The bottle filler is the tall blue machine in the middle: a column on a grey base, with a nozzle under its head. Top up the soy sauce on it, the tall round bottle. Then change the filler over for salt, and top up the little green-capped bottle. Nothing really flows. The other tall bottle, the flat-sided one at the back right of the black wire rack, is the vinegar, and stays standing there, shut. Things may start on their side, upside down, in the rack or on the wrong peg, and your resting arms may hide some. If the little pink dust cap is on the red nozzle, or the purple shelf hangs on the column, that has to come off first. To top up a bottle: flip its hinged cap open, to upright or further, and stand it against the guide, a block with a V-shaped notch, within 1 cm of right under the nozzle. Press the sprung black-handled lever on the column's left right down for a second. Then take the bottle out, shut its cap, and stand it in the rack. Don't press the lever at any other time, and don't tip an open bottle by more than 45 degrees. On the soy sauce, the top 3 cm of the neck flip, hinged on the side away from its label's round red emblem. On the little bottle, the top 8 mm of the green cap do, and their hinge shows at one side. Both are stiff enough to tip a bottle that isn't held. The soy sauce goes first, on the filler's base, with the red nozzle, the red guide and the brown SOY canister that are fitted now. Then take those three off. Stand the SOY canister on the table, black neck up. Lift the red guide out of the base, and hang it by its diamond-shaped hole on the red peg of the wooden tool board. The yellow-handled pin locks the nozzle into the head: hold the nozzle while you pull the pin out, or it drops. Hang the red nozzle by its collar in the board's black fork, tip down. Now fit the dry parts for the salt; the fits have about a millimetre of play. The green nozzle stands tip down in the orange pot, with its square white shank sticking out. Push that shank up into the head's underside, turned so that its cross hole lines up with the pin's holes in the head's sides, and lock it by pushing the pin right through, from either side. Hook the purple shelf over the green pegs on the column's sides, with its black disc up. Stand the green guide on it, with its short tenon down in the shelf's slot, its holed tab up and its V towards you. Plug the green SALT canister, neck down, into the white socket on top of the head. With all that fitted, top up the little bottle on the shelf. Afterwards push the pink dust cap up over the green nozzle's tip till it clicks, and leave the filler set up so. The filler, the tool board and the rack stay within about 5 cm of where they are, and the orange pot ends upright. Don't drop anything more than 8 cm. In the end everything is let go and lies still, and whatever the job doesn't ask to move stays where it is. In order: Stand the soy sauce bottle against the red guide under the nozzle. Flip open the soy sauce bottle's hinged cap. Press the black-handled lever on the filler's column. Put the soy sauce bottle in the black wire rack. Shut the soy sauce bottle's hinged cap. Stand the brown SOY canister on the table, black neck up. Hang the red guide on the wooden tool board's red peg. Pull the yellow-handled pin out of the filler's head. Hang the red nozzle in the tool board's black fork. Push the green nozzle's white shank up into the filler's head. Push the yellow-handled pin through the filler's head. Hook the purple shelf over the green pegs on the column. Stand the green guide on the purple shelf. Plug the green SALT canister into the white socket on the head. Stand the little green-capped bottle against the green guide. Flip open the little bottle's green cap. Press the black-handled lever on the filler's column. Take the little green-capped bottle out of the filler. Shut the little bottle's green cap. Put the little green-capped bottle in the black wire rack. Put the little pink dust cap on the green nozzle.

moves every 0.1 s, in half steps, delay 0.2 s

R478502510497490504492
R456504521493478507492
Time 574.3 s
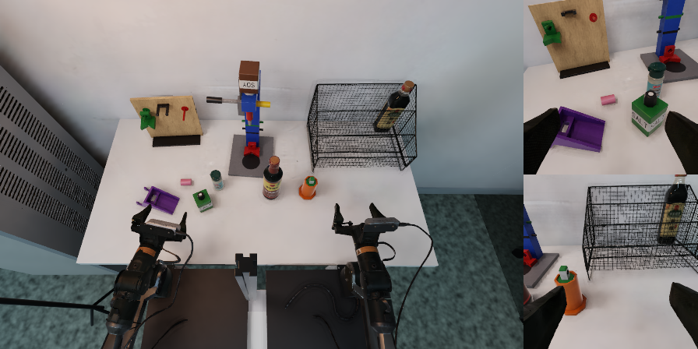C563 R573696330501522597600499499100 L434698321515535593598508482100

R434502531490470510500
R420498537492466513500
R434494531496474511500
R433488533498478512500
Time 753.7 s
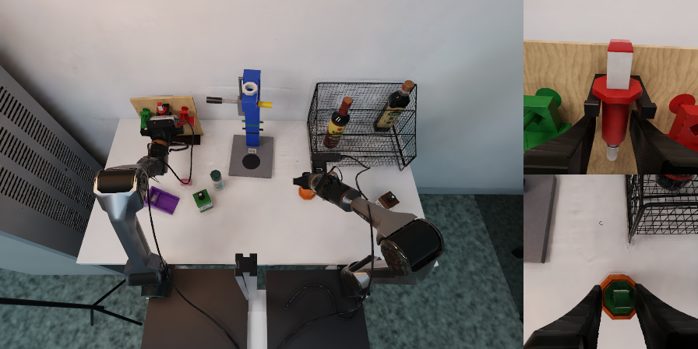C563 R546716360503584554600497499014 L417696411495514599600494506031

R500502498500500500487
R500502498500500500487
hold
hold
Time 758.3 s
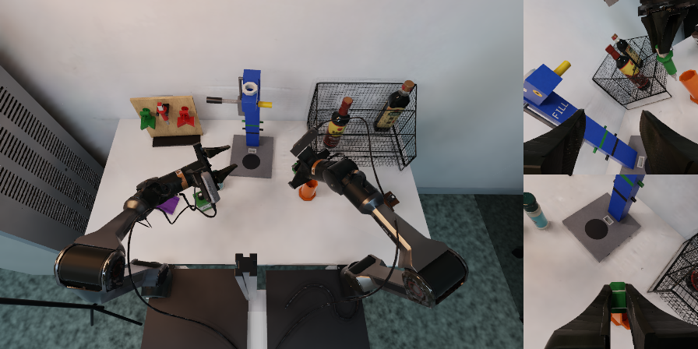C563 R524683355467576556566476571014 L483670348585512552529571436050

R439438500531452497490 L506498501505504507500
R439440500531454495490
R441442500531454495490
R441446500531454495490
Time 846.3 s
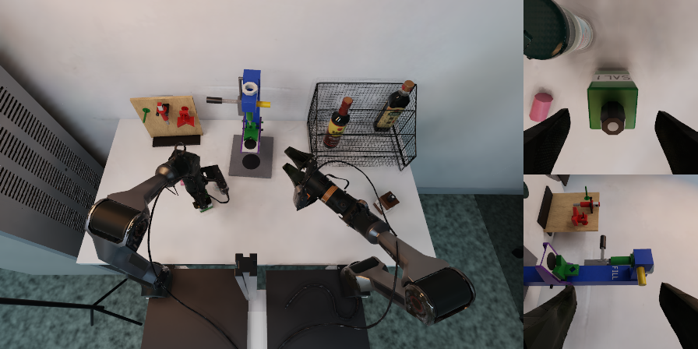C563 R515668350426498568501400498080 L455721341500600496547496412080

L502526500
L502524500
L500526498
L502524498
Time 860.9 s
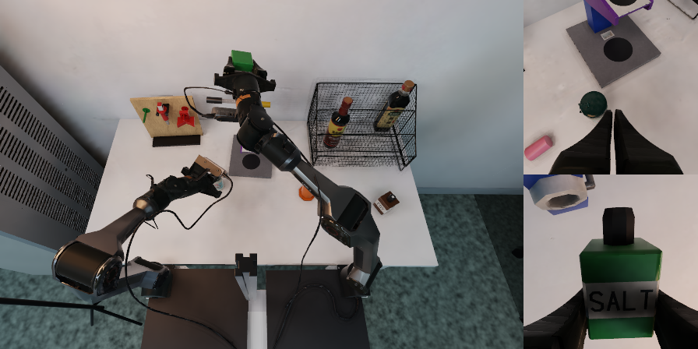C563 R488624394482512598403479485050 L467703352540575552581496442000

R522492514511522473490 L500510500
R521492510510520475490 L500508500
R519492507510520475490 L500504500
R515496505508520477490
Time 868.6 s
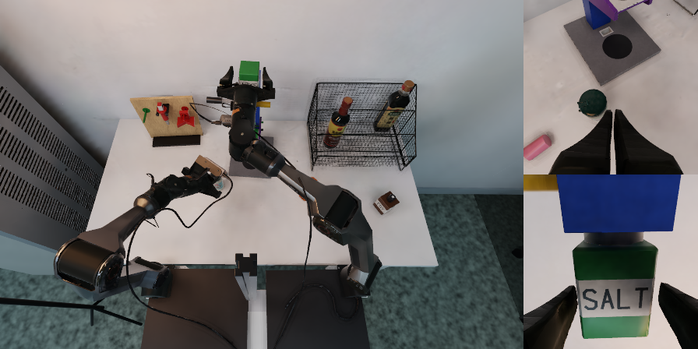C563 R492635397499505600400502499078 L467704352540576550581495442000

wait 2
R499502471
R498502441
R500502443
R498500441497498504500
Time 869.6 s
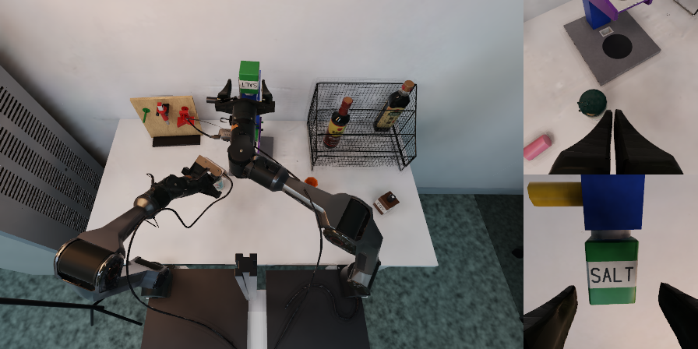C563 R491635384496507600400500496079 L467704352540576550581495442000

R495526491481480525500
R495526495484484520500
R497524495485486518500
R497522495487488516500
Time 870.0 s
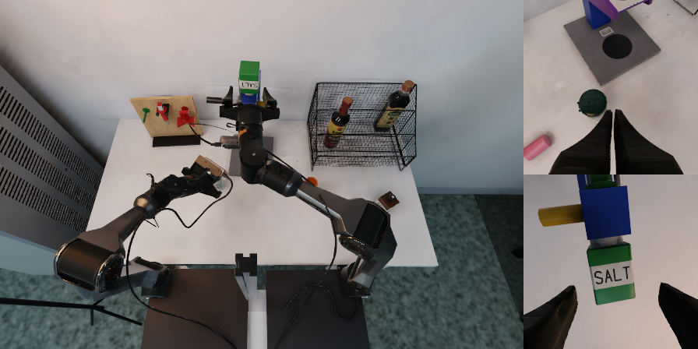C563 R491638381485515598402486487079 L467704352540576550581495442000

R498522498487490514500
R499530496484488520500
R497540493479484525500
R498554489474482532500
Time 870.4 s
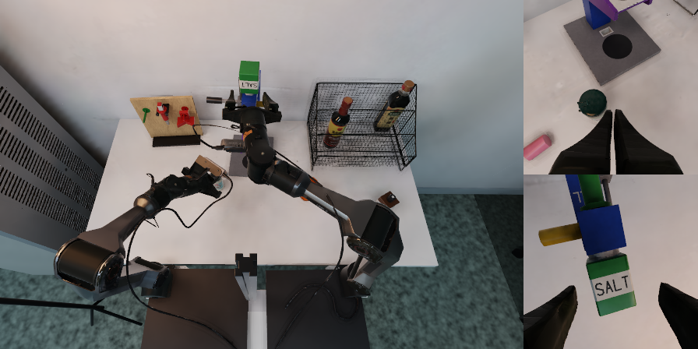C563 R491641380479519596404479483079 L467704352540576550581495442000

R496562487469480537500
R494566487466480541500
R490566486466480543500
R488566486466482543500
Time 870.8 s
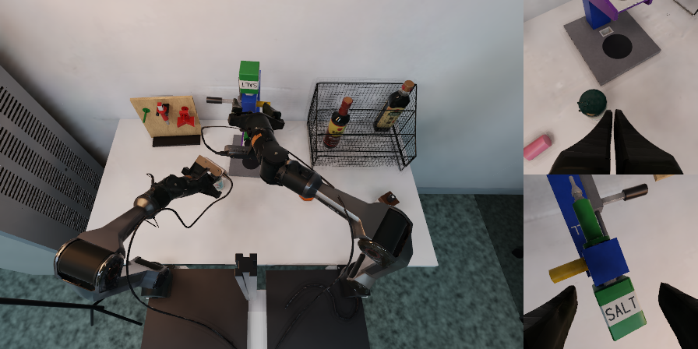C563 R491651378464529589412457479079 L467704352540576550581495442000

R486566485466484543500
R486564485464486542487
R484560485464488544487
R482558485464488544492
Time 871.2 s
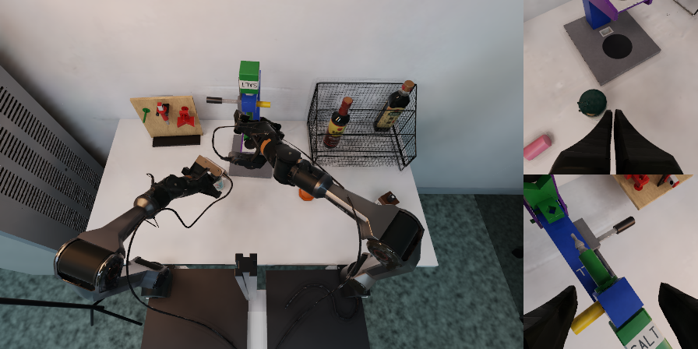C563 R490662375451536580425437482070 L467704352540576550581495442000

R483558483464490544500
R483556483464492544500
R483556483462494544500
R480556484460494544500
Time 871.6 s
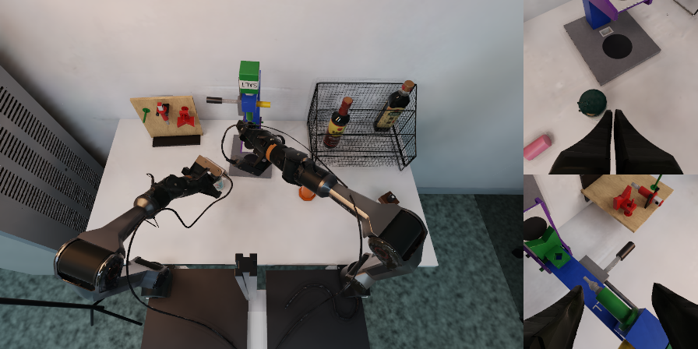C563 R488671373441538571438422491065 L467704352540576550581495442000

R480560484460496542500
R480564484458498541500
R480564484458500541500
R480562486457502539500
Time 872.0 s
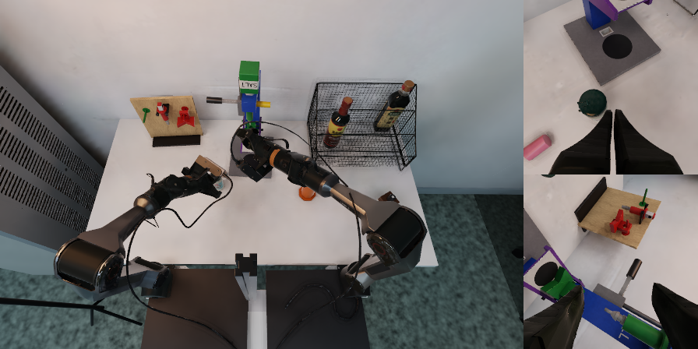C563 R485679369431538562456410507065 L467704352540576550581495442000

R480560486457502539500
R480560486457504539500
R480560486457504539500
R480558488455508539500
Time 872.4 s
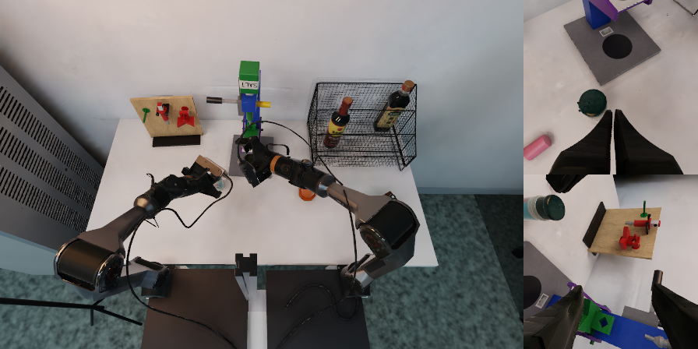C563 R482688366425538554473408527065 L467704352540576550581495442000

R482558489455508539500
R481558491455510539500
R481558491455510539500
R481556493455512537500
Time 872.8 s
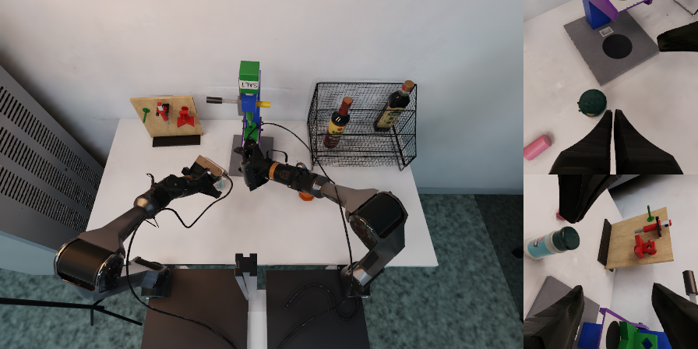C563 R479697363420536547490413549065 L467704352540576550581495442000

R481556493457514537500
R479556490457514535500 L513510508500498500500
R479556490457514535500 L524520516500494500500
R478554488455514535500 L527524521502492500500
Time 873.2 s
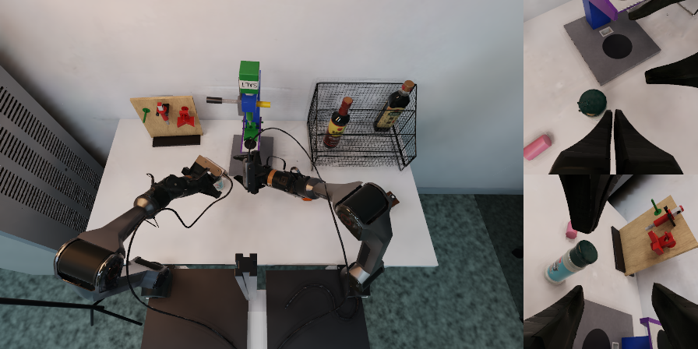C563 R477707362417533545508427568065 L467704352540577550581495442000

R478552488455516535500 L523520522502490498500
R480550488455516535500 L513510517504492499500
R479548490460516534500 L506502511
R487532496471514525500 L503498507
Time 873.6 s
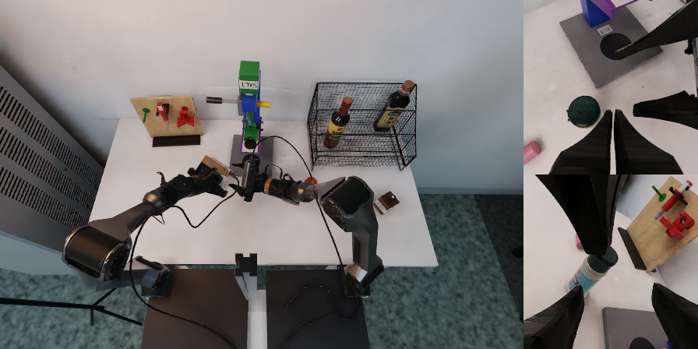C563 R473715360415530544524448582065 L471708355539577551583494445000

R489526496474514524500 L499500504
R490524496474512524500
R490524496474512524500
R492522499476512522500
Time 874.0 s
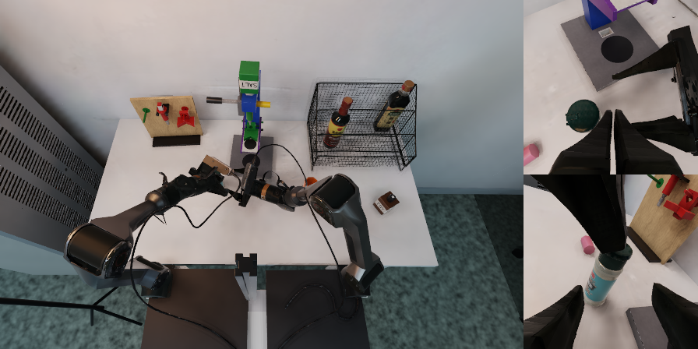C563 R471721358414526545536467588065 L471708355539576552584495445000

R492516501478512521500
R493514503480512519500
R493510505480512521500
R491508507480512521500
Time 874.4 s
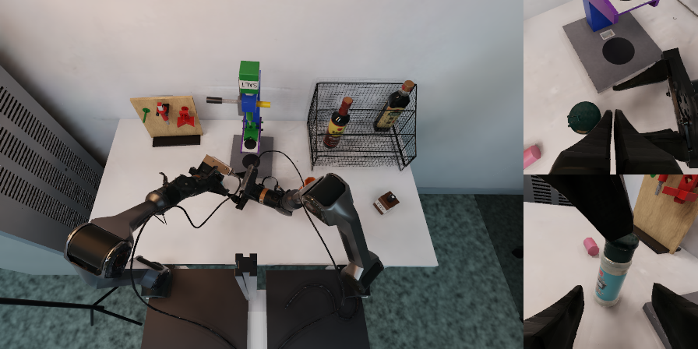C563 R470724358415525546541480589065 L471708356538576553584496446000

R492504509484512520500
R492498509489510516500
R494494509491508515500
R494494511494508513500
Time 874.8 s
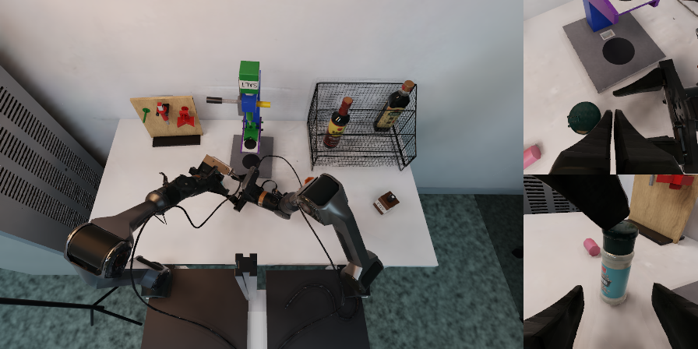C563 R469727357415523547547493588065 L471708356538576553584496446000

R494494511496506510500
R496494510499504508500
R497494508501504506500
R499494508501504506500
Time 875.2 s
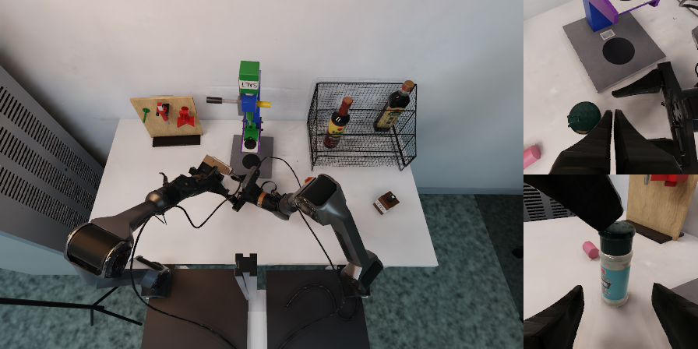C563 R469727358415523548549496587065 L471708356538576553584496446000

R499494508501504504500
R499494508
R497496506
hold
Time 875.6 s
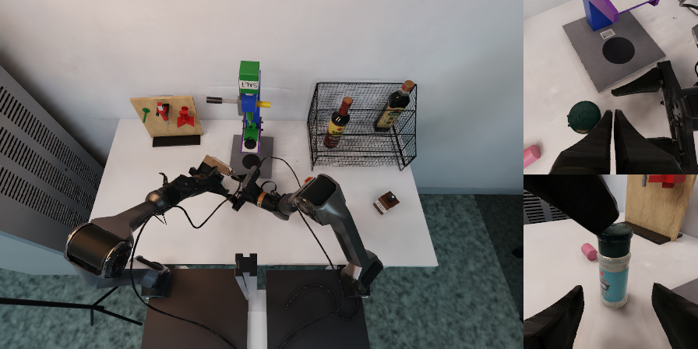C563 R469726359416521549550497587065 L471708355538576553584496446000

hold
hold
hold
R488498500499502504500
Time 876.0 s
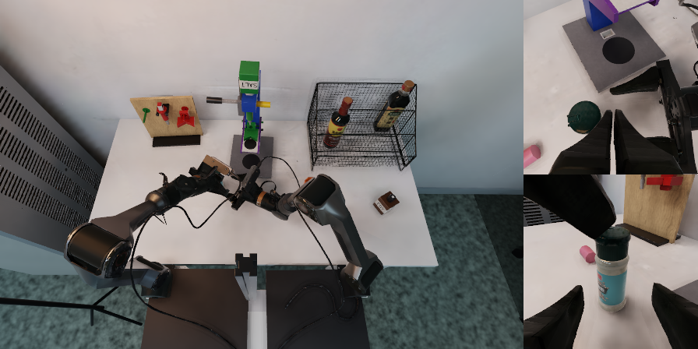C563 R469726359416521550550497586065 L471708355538576553584496446000

R478496500498504510500
R468496507500504510500
R467500513503502509500
R473502516503502507500
R477502514
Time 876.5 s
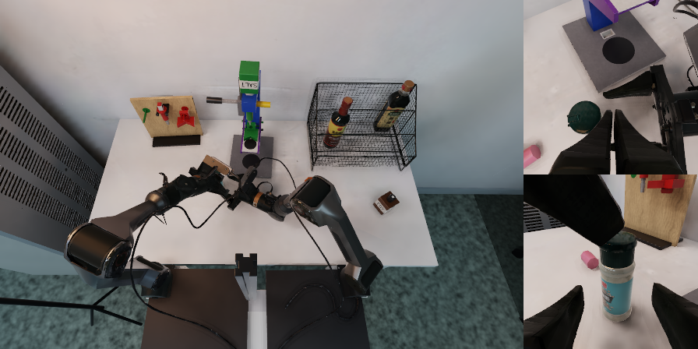C563 R464725360416517551552499586065 L471708355538576553584496446000

R482502511
R482502509
R484504509
R486508510
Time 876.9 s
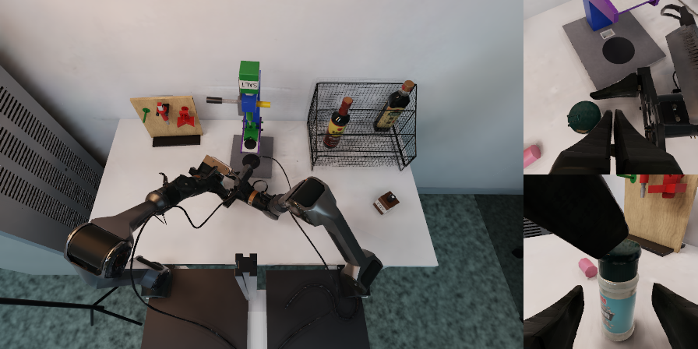C563 R460725362415513552552499585065 L471708355538576553584496446000

R486510508
R491512505
R496512501
R500510500
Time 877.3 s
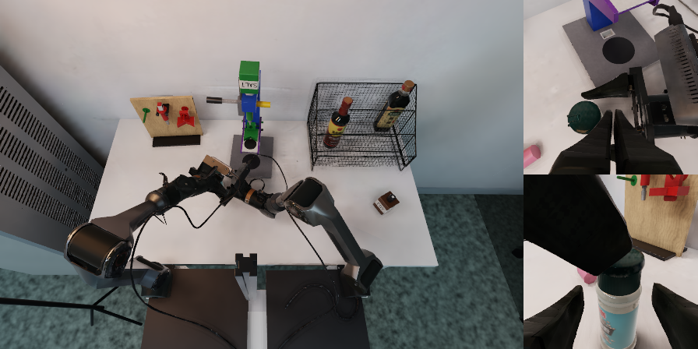C563 R458725363415513552552499585065 L471708355538576553584496446000

R502510500
R500508500
R500506500498500498460
R500504500500500500460
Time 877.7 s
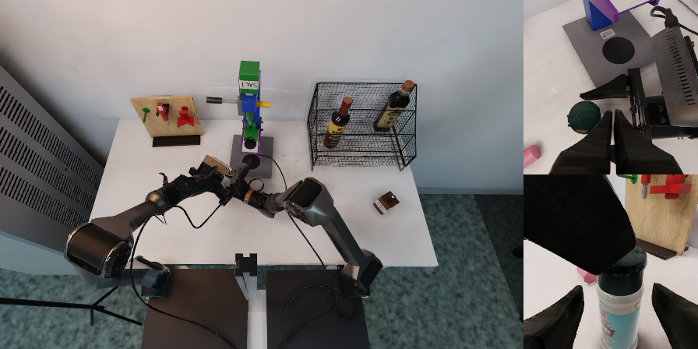C563 R458726363416514552552499585058 L471708355538576553584496446000

R500502500500500500470
R500500500500500500485
R500500500500500500485
R500500500500500500485
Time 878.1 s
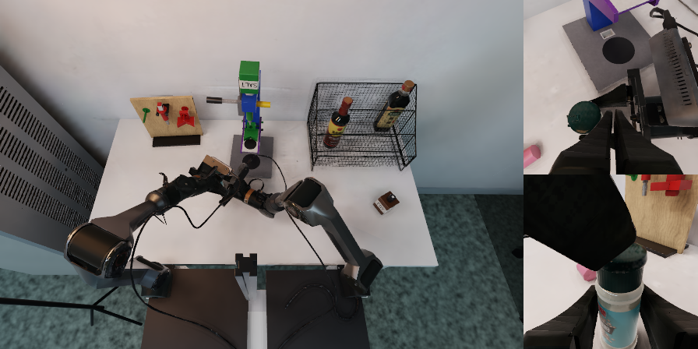C563 R458726363416514552552499585037 L471708355538576553584496446000

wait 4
L505508507500502500500
L510518512500504500500
L511522516
L511520518502504500500
L509512518
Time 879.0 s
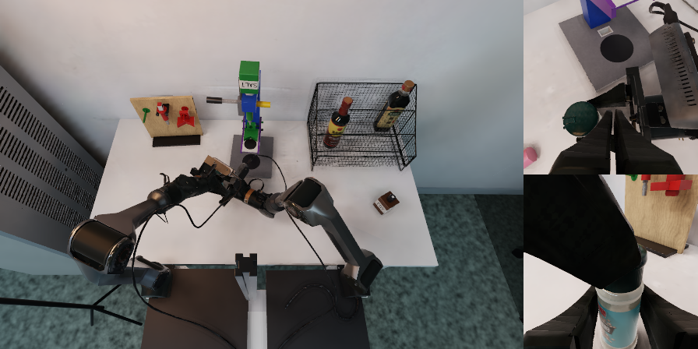C563 R458726363416514552552499585037 L472711356539576551583495444000

L507508516
L507502516502502498500
L508498514
L508496514
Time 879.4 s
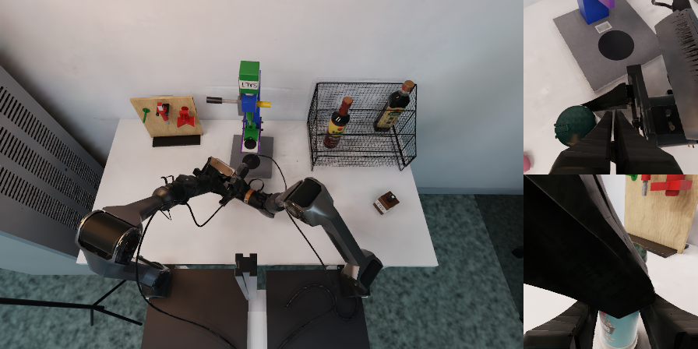C563 R458726363416514552552499585037 L473715357539577551582496443000

L506496513
L504496511
L502494511
L494494513
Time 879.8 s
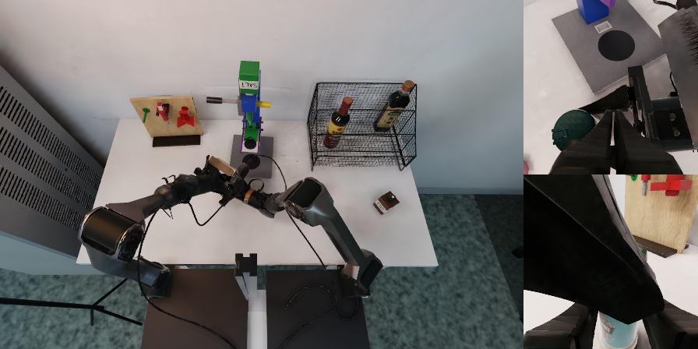C563 R458726363416514552552499585037 L473716358539577551582496443000

L485496514
L481496515
L481496513
L483496513
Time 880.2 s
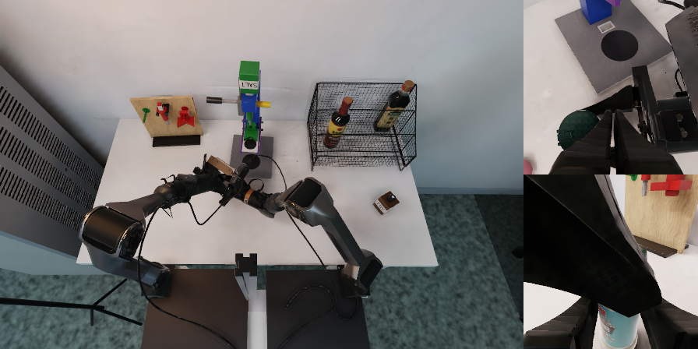C563 R458726363416514552552499585037 L472716359540576550581496442000

L484498511
L484490511
L483484513
L481478513
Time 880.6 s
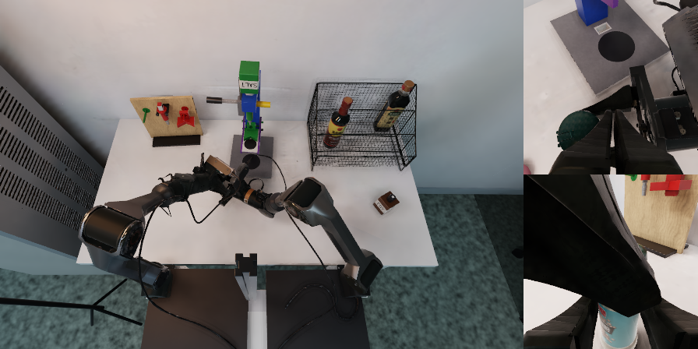C563 R458726364416514552552499585037 L472716359542576550580494441000

L481470515
L478464519506496501500
L476460522506496501500
L471466527508496501500
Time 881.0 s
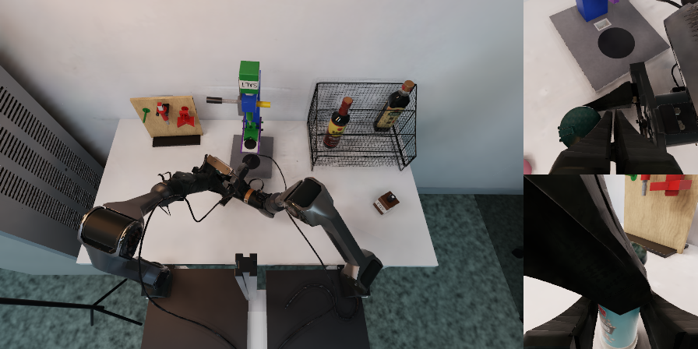C563 R458726364416514552552499585037 L471715358542578547580493440000

L464474532508496501500
L455474537510494502500
L446472541512494502500
L435474546511490504500
